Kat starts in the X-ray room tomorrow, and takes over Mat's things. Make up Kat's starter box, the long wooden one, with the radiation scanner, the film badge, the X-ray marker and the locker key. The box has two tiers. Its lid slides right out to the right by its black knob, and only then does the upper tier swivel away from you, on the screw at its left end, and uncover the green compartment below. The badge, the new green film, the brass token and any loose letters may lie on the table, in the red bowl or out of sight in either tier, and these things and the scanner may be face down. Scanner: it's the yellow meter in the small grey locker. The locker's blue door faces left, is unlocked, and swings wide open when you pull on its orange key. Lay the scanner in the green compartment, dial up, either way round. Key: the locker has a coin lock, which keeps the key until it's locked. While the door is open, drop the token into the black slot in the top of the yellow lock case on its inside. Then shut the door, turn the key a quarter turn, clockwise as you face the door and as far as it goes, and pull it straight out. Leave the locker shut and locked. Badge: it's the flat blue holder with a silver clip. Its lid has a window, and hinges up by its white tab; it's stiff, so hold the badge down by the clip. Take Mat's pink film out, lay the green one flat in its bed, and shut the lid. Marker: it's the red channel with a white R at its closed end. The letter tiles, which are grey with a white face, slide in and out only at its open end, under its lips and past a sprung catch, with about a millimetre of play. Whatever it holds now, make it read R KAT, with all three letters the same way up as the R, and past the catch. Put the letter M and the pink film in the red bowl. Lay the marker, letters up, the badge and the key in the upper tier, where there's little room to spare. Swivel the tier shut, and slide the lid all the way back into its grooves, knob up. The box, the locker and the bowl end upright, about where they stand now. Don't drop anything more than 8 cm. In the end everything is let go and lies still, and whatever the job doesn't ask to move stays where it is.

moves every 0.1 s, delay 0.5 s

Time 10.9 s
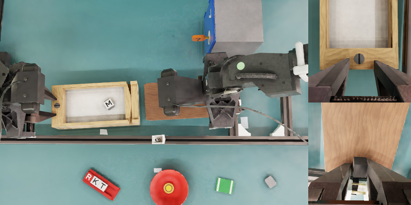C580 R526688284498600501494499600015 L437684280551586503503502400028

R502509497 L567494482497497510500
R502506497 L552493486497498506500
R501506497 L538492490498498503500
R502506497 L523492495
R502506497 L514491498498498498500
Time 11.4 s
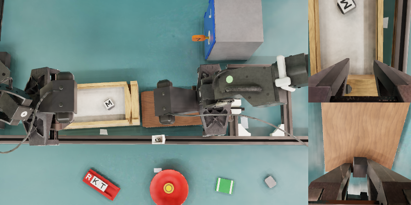C580 R524697282498600501493499600015 L455681274539592504502503400028

R502504497 L509491500499499497500
R501502498 L508491500499499497500
L508491500499499497500
L509490500499499496500
L506492501
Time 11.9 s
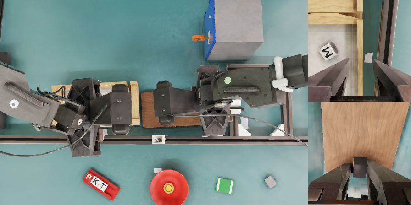C580 R525698281499600501493499600015 L468682270530595502504501400028

L504494500
L503495500
L502496500
L501497500
hold
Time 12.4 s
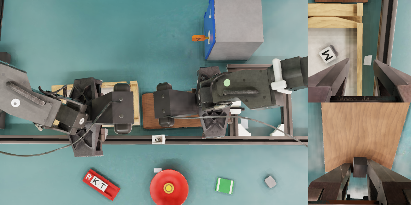C580 R525698281500600501493499600015 L469681270531595502504501400028

hold
hold
hold
R500500500500500500514
R500500500500501500514
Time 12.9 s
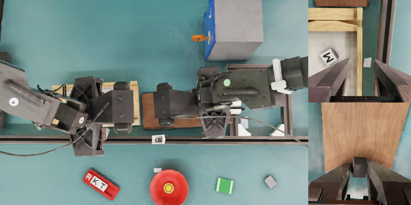C580 R525698281500600501493499600015 L470679270533594502504501400028

R500500500500501500512
hold
hold
hold
hold
hold
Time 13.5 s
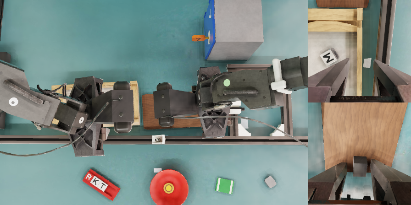C580 R525698281500600501494499600028 L470679270533594502504500400028

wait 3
R500492500 L506502500500500501487
R500483500 L512505501500500501487
R501469501 L512510502500500501492
R499457501 L509513502
R498465502 L505511501
R501466504 L503510501
R505462505 L502511501
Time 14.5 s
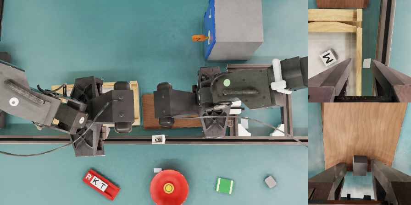C580 R526698281502600501494499600028 L471680270533594502504500400017

R507456507 L501512501
R505463507 L500511502
R507470510 L499509502
R511476511 L498507503
R512479511 L497507503
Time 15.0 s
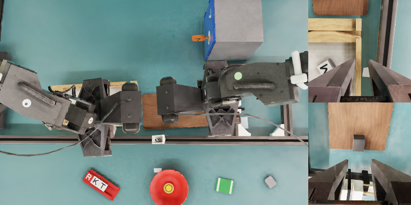C580 R528684281502600501494499600028 L474683270534594501504500400016

R513484510 L497506502
R512488508 L496506502
R510490507 L497505503
R506493505 L498504502
R506496506 L500502501
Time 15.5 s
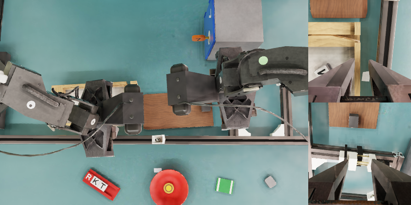C580 R532672284500600501494499600028 L475684270534594501504500400016

R507498507 L499501500
R508498507
R509498507
R508498505
R505499504
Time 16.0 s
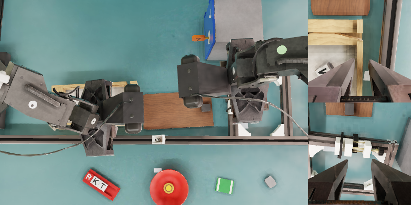C580 R535668286500600501494499600028 L474686270533594502504500400016

R503499503
R502499503
R502500504
R501499503
R501499503
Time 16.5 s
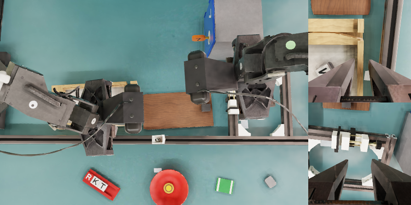C580 R538668287499600501494499600028 L474686271533595502504500400016

R501500502
hold
hold
hold
hold
hold
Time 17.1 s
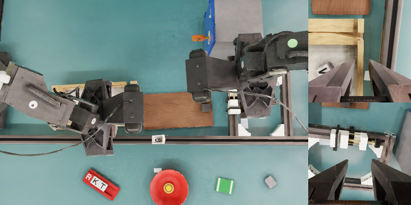C580 R538667288500600501494499600028 L474686271533594502504500400016

hold
L502499507500495500500
L503500514500490500500
L504500525500481500500
L505499534500475500500
L502499543501469500500
L500499547501465500500
L495499549501464500500
L490499549501464500500
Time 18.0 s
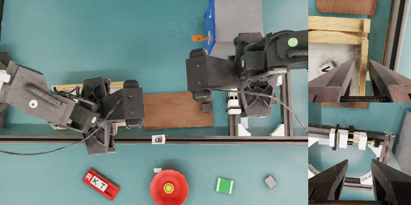C580 R538667288500600501494499600028 L474686274532595505516500401016

L483499546501463500500
L477499544502463500500
L470500540502464501500
L465500537501464501500
L465500530501467501500
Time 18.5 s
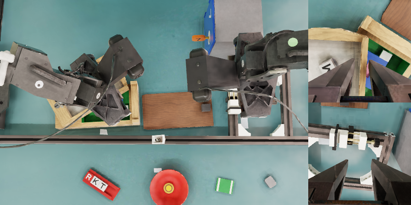C580 R538667288500600501494499600028 L472686293525595521565500424016

L465501524501470502500
L473501516501479502500
L478501512500485502500
L482501509500488502500
L483502507500488502500
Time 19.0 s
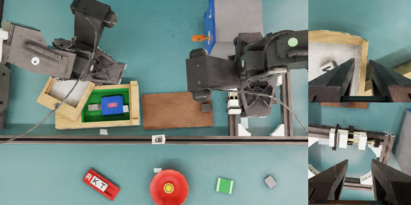C580 R538667288500600501494499600028 L460686309510594532596500472016

L488502505500492502500
L492502503500497501500
L495502502
L496502502
L497502502
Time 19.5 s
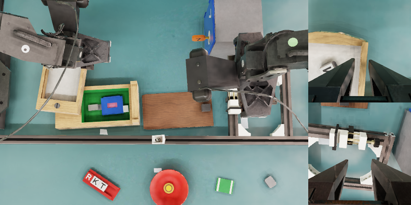C580 R538667288500600501494499600028 L452685314501594533600500497016

L497502502
L497502502
L498501502
L499501501
hold
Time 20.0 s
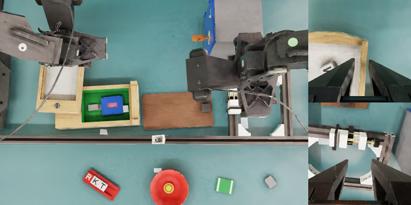C580 R538667288500600501494499600028 L450685314500594533600500500016

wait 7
L500494500
L500487500
L503478493498507502500
L508471486497514503500
L513473470493529506500
L517478458489542508500
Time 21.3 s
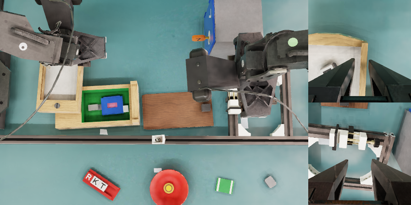C580 R538667288500600501494499600028 L450686315499594534600501500016

L518487453487549509500
L518493453486551508500
L517501454486551506514
L516508455486551505514
L516515459487547502509
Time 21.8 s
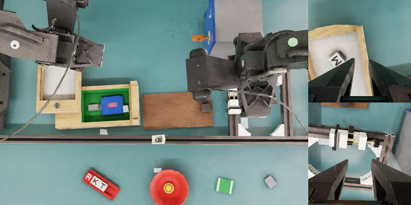C580 R538667288500600501494499600028 L449679309496596529596511475016

L515521463488543500500
L514519473491530499500
L511516481494520498500
L508508489496509498500
L506502493498503498500
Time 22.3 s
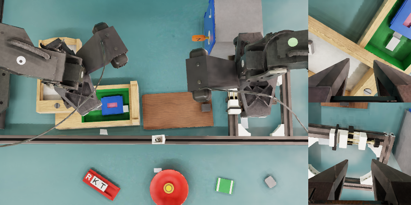C580 R538667288500600501494499600028 L454681288496600508539509408029

L504499495
L504498496
L504498496
L504497496
L504498497
